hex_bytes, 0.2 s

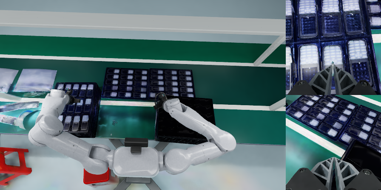R 126 1059 494, -27 80 54, 89 0 45, 0. L -497 1109 513, 3 94 35, 100 0 -8, 2. Camera 1338, 1 89 46, 100 -1 0

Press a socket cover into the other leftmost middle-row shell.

800800800800800800FFF80056985982280577CFFF
